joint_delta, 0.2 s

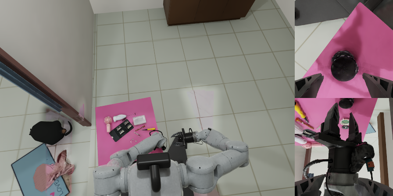R joints -59 -28 -1 -74 -140 44 -43, 230 -175 207, 0 91 -42, -100 1 1, 44. L joints 71 -89 -17 -58 63 16 -64, 230 -59 32, 1 0 -100, -71 71 0, 51. Camera 23 14 1504, 40 -2 -92, -8 -100 -2

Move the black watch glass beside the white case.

R500500500500500500500501 L502498500502502500501501
